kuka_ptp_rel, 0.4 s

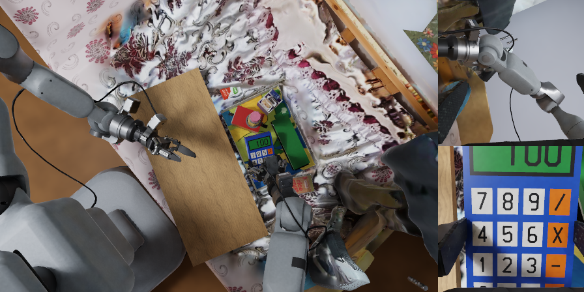R joints 20 44 -81 79 65 -21 -31, 552 -111 140, 18 53 -83, 90 -42 -7, 88. L joints 151 30 -64 -117 -145 -17 61, 370 24 395, 40 -89 22, -31 10 95, 99. Camera 438 -45 1390, 2 5 -100, 78 -63 -1

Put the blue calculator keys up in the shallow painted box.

R: PTP_REL {A1 -0.34, A2 4.67, A3 -1.22, A4 -5.18, A5 -6.66, A6 -0.35, A7 -3.13}
R: GRIP(46.5)
L: GRIP(100.4)
